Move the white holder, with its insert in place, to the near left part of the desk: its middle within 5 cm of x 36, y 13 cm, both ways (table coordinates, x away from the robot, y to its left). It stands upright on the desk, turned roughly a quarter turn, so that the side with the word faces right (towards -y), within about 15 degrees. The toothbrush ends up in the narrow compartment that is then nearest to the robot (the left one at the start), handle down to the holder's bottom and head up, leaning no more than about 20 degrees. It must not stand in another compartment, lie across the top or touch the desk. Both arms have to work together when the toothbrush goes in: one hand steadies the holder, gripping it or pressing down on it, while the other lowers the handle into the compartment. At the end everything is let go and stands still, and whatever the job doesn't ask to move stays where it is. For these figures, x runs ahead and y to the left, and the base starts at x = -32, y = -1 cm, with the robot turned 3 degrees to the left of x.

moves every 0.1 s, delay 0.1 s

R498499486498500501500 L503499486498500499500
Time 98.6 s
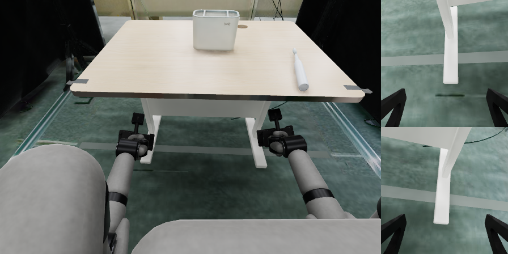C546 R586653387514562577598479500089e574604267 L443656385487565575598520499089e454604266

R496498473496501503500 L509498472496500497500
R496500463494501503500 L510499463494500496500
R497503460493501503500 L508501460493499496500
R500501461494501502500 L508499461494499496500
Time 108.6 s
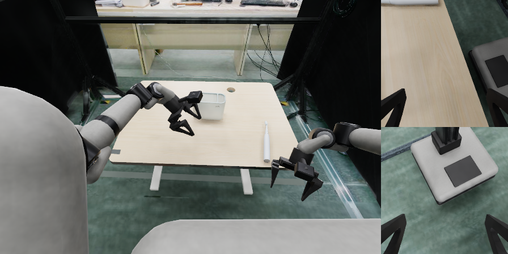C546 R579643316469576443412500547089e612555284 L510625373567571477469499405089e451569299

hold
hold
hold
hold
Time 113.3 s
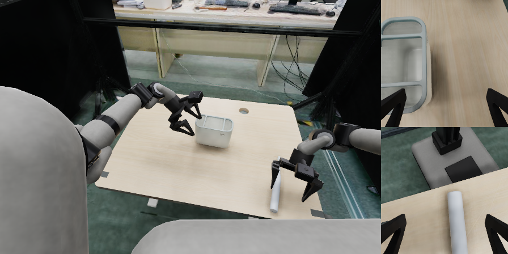C546 R573645316470576442411500546089e606556285 L504627372567571478469499405089e445570298

B517491507
B517491507
B517491507
B517491507
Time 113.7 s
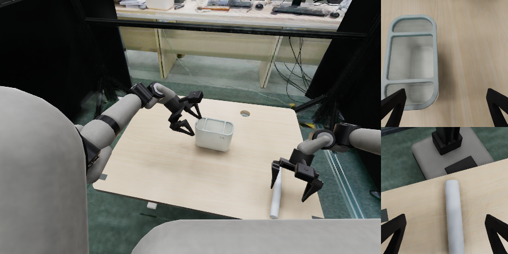C546 R574643315470576442411500545089e607554284 L505625371567571478469499405089e446569297

B517490507
B517490508
B517490508
B517491507
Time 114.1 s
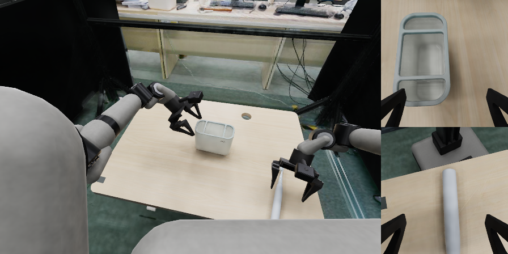C546 R575645314470576442412500547089e607556283 L507627371567571477468499405089e447570298

B517491507
B517491507
B516491507
B516490507
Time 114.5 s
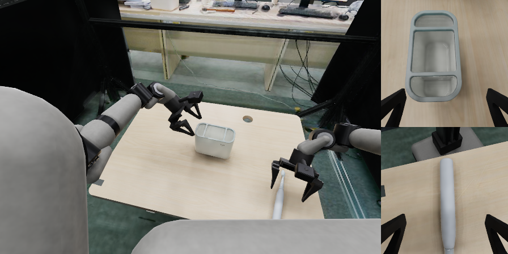C546 R575644315470576442411500546089e608555284 L506626372567571478469499405089e447569297

B516490507
B517490507
B513493505
B508495503
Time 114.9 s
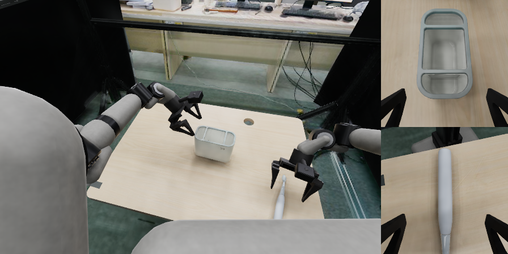C546 R572645315470576442411500547089e605556283 L504627372567571477468499405089e444571298

hold
hold
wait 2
R499506498501500500492 L502507497
R499513496501500500492 L504514494500499499500
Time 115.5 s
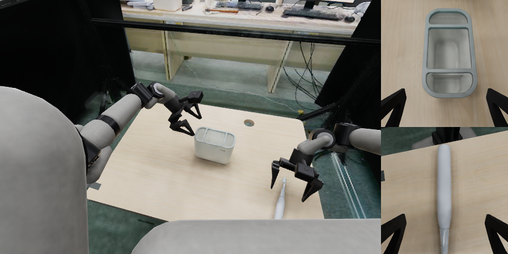C546 R574646317470576443412500547087e606558285 L506628374566571477468499405089e446572300

R498519494500500500487 L509521493
R497520494499500500492 L513527492
R497516495 L513522494e510502503
R497513497500500501491e493506505 L512515495e508499503
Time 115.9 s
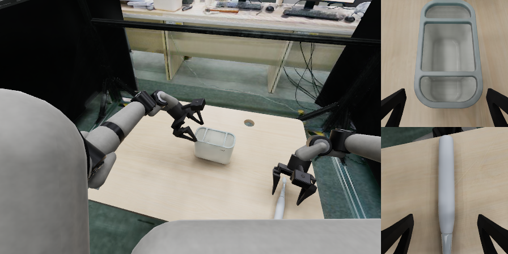C546 R574653315471577443412501547072e605561286 L508636372567571477469499405089e448574300

R498511498500500501491e493504506 L510509497
R499509498500499500495 L510504500
R498504500 L508504499
R498504499500500501492 L505506499
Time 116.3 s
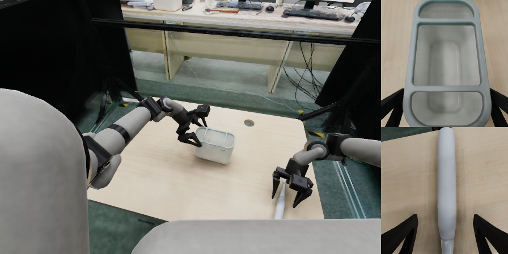C546 R574657315471577443411501546062e603563287 L512640371567571477468499405089e450575300

R499505499500500501492 L505506499
R499507498499500500495 L506507498
R498505498 L505505498
R498505499500500501491 L504505498
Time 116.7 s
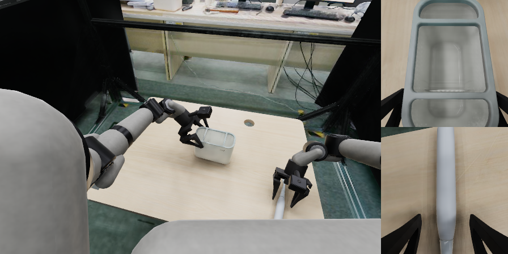C546 R574658315470577443412501547054e602565288 L514641370567571477469499405089e452576301

R500506499500499501491 L505506498
R500504497499500500466 L504505498500500500482
R498502497499500500471 L503502498500500500482
R499501498500500500484 L501501499500500500491
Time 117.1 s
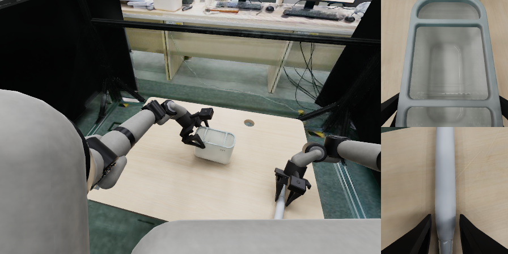C546 R574660316470577443412500547026e601566288 L515643370567571477469499405078e453576301

R500501498500500500495 L500502499500500500495
R499500498499500500495 L500501499500500500495
R499501497499500500495 L500501499500500500495
R500500498500500500505 L500501499500500500505
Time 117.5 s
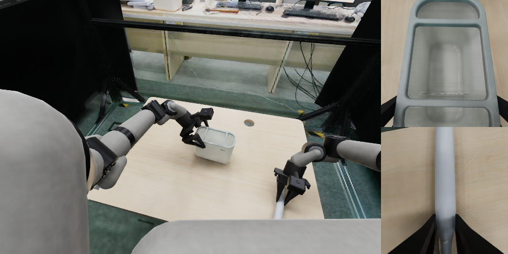C546 R573660316470577443412500547021e601566288 L515643370567571477469499405077e453576301

R501500498
hold
hold
hold
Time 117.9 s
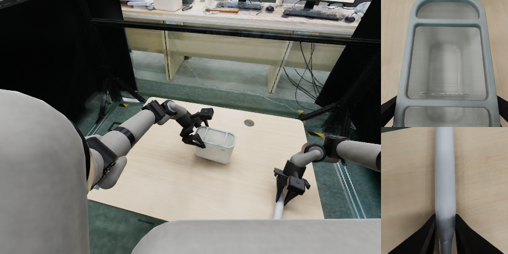C546 R573660316470577443412500547021e601566288 L515643370567571477468500405077e452576300

R501493499 L499493499500498500500
R500486499 L498486498500497500500
R500476501 L494486496500490499500
R501467508 L486492496500482500500
R499463509505499500500 L482496493500480500500
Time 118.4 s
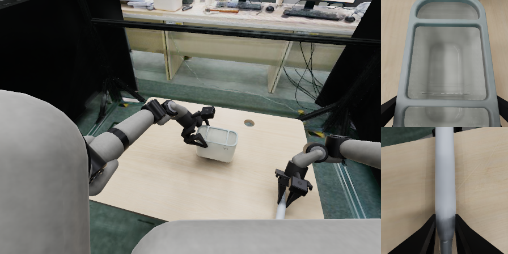C546 R573655313470576442411500546021e604562286 L516639369569570485478501403077e446576297

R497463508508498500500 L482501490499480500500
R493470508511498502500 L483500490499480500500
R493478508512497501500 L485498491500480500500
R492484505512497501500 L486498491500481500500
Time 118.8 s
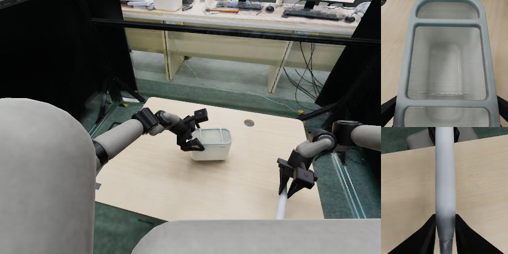C546 R570644315470581450410494544021e610551283 L510640365571571505507500400077e434577287

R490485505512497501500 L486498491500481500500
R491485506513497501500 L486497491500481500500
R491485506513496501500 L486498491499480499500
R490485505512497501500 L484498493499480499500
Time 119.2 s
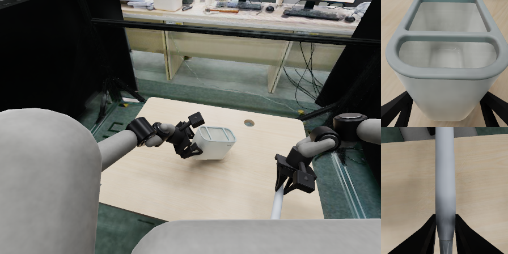C546 R566639316471588463408486538021e613545278 L506639361567571524533501406072e428578279

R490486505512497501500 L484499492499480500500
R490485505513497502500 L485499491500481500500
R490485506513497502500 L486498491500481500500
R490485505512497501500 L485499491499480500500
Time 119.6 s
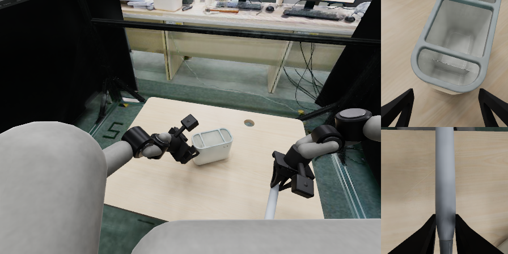C546 R561635317470593477407478531021e615540274 L500639359557570542559501419071e424580272

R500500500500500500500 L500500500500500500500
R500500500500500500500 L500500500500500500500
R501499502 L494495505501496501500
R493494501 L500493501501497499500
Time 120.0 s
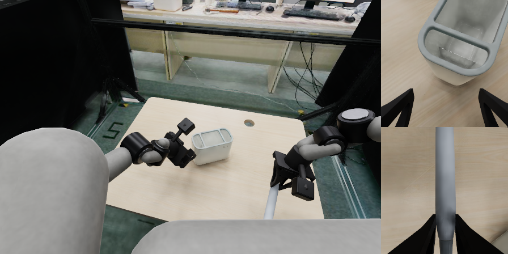C546 R561635318471594481407477529021e616538272 L497640357552571548566502425071e424582269

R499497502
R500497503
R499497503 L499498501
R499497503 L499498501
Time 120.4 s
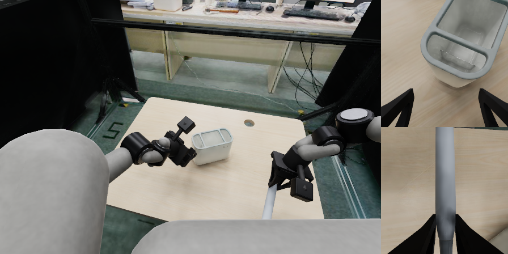C546 R560634317470594481407476528021e616538272 L498640357551571549568502426071e424582268

R499497502 L501495502499505499519
R499497502 L503492503499511499519
R500498501 L503487507500515500512
L503484508501518501500
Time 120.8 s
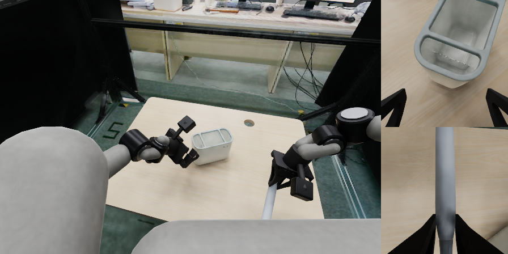C546 R560634318471594482407476527021e616538272 L499638357557571542560499420088e424580270

L504485507501519501500
L503486508501518501500
L503487507500517500500
L504488506500515500500
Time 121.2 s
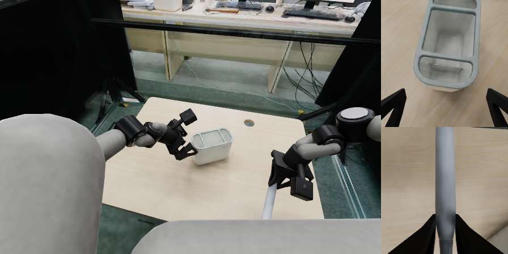C546 R560634318470594482407476527021e616538272 L500634359565571526538499407089e423574276

L504491504501509500500
L504495502501503500500
L502498500
hold
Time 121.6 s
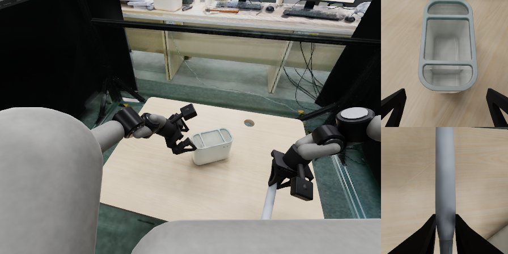C546 R560634318470594482407476527021e616538272 L500631361568571519528499404089e423572279

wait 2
L509508501
L518515504501502500500
L521518504
L519513504
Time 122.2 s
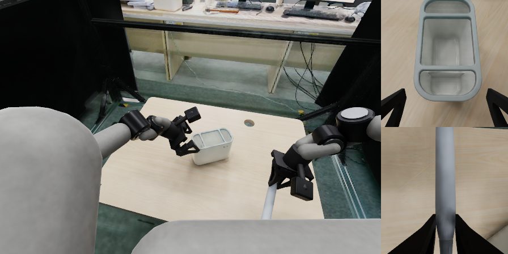C546 R560634318470594482407476528021e616538272 L504635362567572519527500404089e426574280

L514510504
L511508503
L508507502
L507506502
